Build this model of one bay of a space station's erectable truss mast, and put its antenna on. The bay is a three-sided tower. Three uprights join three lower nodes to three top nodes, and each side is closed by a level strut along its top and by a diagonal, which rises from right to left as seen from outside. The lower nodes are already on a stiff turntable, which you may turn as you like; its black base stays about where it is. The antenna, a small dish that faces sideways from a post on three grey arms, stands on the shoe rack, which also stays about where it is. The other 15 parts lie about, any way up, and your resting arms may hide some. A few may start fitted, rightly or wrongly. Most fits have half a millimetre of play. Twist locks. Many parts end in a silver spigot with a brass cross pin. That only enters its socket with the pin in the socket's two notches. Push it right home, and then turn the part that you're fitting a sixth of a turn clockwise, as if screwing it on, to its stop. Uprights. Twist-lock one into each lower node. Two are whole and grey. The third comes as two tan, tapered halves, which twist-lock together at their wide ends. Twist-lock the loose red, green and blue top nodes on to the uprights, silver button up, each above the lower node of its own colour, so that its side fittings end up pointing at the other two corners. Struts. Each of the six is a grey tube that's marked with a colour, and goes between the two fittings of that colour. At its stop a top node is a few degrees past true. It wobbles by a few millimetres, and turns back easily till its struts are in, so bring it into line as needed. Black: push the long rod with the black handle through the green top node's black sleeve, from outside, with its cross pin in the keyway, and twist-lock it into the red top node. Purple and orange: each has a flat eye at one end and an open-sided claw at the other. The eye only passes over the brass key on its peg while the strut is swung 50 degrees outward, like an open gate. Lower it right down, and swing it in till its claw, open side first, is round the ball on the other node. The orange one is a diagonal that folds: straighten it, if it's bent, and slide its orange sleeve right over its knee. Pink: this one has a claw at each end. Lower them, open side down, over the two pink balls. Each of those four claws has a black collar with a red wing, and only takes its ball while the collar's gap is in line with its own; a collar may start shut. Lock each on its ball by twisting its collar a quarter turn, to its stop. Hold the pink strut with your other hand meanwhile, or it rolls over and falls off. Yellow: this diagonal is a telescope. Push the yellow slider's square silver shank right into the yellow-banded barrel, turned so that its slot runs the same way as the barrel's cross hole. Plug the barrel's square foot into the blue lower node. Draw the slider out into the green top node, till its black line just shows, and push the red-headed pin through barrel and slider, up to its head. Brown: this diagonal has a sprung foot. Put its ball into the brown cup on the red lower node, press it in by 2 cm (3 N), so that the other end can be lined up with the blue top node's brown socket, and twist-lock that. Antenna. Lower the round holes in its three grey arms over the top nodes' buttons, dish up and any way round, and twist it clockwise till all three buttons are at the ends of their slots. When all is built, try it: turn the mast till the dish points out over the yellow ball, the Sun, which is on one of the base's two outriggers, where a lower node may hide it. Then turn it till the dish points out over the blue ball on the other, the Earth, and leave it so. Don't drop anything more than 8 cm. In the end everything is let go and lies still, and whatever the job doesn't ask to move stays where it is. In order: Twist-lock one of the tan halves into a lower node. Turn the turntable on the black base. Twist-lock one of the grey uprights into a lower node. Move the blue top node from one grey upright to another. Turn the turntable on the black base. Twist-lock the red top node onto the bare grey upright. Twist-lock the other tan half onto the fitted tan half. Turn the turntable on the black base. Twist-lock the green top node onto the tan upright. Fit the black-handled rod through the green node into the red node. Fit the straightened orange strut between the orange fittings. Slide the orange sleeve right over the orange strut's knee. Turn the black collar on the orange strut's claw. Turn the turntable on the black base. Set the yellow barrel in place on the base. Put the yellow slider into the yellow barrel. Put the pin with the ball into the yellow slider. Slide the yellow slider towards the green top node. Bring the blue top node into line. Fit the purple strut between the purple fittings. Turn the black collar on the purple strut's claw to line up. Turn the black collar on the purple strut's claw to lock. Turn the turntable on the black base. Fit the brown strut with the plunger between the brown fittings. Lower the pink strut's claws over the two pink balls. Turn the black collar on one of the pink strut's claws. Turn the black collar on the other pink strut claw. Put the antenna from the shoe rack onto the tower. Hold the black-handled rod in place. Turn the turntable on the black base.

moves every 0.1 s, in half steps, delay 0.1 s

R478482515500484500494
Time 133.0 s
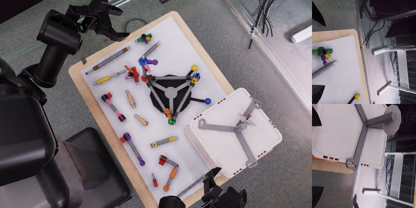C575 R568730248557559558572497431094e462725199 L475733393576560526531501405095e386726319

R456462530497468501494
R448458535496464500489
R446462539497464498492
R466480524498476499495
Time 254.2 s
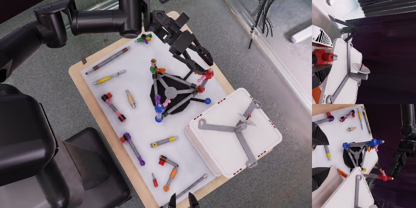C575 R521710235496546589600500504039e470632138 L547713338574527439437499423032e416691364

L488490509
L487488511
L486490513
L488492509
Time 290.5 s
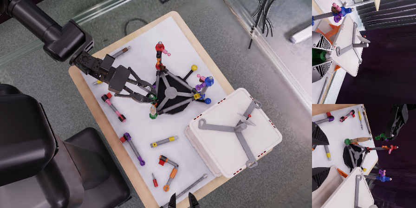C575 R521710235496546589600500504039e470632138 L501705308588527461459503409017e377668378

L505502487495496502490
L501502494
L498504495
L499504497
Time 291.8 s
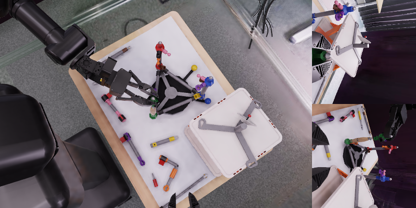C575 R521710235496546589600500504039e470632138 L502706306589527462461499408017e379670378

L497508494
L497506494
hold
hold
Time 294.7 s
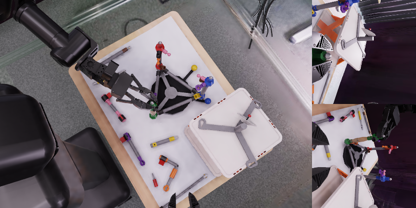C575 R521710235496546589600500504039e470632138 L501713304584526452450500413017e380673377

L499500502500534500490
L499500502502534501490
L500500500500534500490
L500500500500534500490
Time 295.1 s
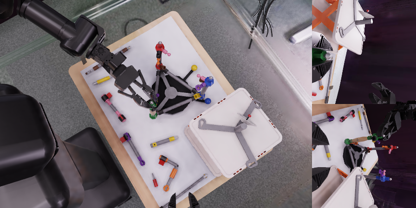C575 R521710235496546589600500504039e470632138 L500713304569526432430500428017e383671378

L500500500501534498490
L500500500501534498490
L500500500500532500490
L500500500500532500490e542518494
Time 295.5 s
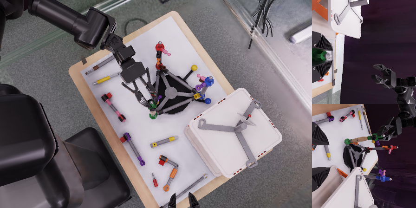C575 R521710235496546589600500504039e470632138 L499713303550525417414500449017e390673378

L499500502500534500490e547522490
L502500501500534500490
L502500501500534500490
L500500500500534500490
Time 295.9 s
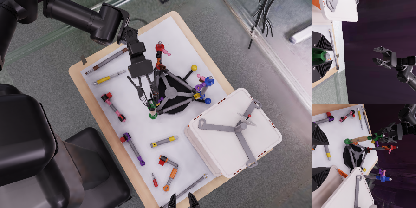C575 R521710235496546589600500504039e470632138 L498713303527525407404500472017e400676376

L502500501500518500490
hold
hold
hold
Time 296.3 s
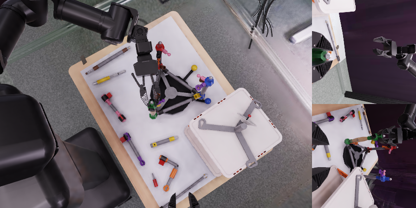C575 R521710235496546589600500504039e470632138 L498713303516525405401500483017e406677374

L499500502500500500514
L500500500
L500498500500500500515
L500498500498500499509
L496494519
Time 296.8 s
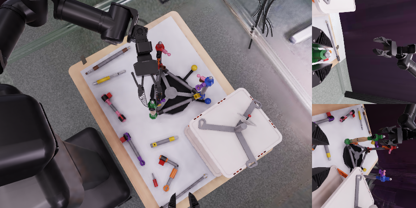C575 R521710235496546589600500504039e470632138 L498713303516525405401500483030e406677374

L493492533
L497490537
L500492521
L500492516
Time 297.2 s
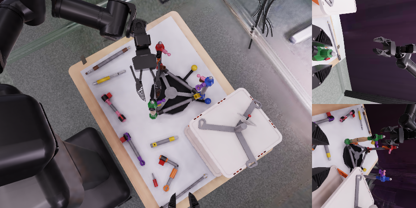C575 R521710235496546589600500504039e470632138 L497712308516525404401500483033e405676375

L497492517
L500492521
L500492516
L499494513
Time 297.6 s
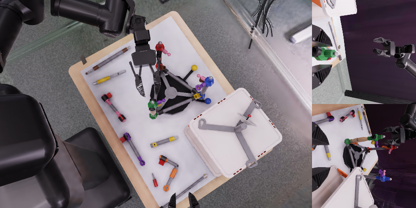C575 R521710235496546589600500504039e470632138 L496711312516525404401500483033e404676375

L499494513
L499494513
L499492513
L501494507
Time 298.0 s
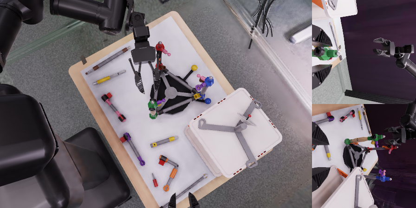C575 R521710235496546589600500504039e470632138 L496711314516525404401500483033e404675376

L503496504
hold
hold
L501496498
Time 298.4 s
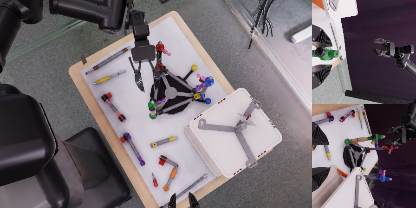C575 R521710235496546589600500504039e470632138 L496710315516525404401500483033e402675376

L501496498
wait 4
R486522497499514502500 L477500517502486501500
R470544492496528503500 L455502536504474505500
R463540493497522505500 L455506536503478506500
R466542490497522505500 L455504528503480504500
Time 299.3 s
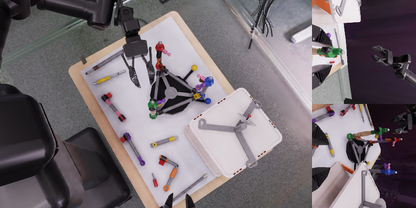C575 R519715234507547588600500492039e468630138 L492710320527526407404499472033e392672378

R469554482496528503500 L452504533504476505500
R468550484497522505500 L455508535503478506500
R470550481497522505500 L458504527504480505500
R472556475498526503500 L453504531504476505500
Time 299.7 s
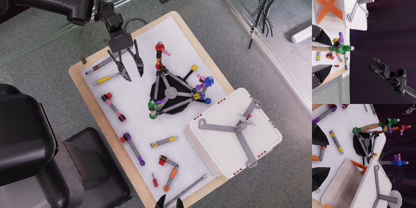C575 R514725231522550584597501475039e467630138 L484709326541529413410498457033e377666378

R469558474497524505500 L454506534504478505500
R473558471497524505505 L454506529503478506500
R475562468496526503505 L455504532504476505500
R473564467495524504500 L454504534503476504500
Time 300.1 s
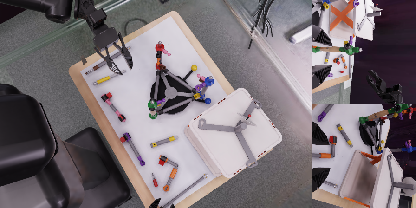C575 R510736225536551578590501457041e469635137 L475710333554533423418498442033e362660375

R475562468497524505500 L453506531503478504500
R476562466496526503500 L452506533503476506500
R476562466495524504500 L455504532503476506500
R475560468495526504500 L454504534504476505500
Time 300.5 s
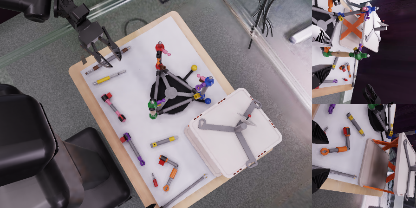C575 R505748218549554568580501441044e475645138 L466710341566537434430498429033e349653369

R476562466496528503500 L450504536504474505500
R474556472497522505500 L455506532502478505500e462452465
R474554472495522504500 L455504532502476505500e467448465
R478550474496524503500 L454506534504476505500
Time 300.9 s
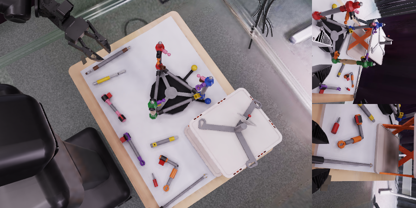C575 R502759212561556556567501426044e485658143 L458710348575540447443498418033e339645362

R475546479495520504500 L456506530504478505500
R483528486496510503500 L473506515503488504500
R490510497 L478504511501490503500
Re492498493 L478504515501488503500
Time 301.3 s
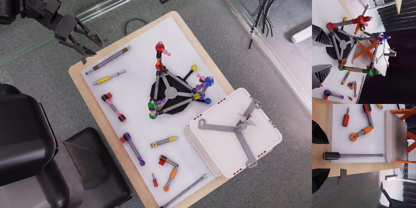C575 R498766209566558547558500419044e492670149 L451710353580543458454499411033e334638356

Re492496493 L477506517501488503500
L482502513501492503500
L483504509501494503500
L486504508501494503500
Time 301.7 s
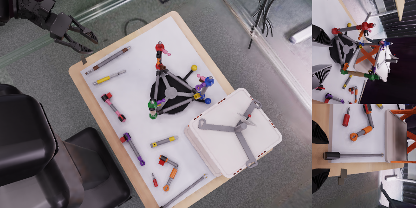C575 R498766209566558547558500419044e491670149 L447710356582544464460500408033e332635352

L486504508501494503500
L486502508501494503500
L488504509501494503500
L490504506500494500500
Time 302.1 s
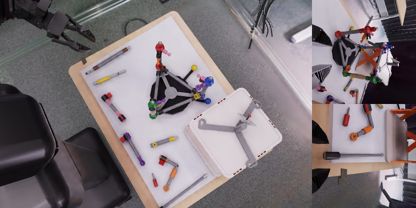C575 R498766208566558547558500419044e491670149 L445710358583545468464500407033e331634350

L494504503
L496504500
hold
hold
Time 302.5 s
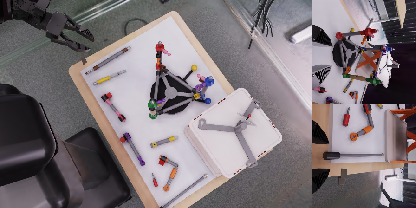C575 R498766208566558547558500419044e491670149 L445710359584545469466500406033e330633350

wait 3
R515514511
R531528522500502500500
R536526527
R530522524
R525520516
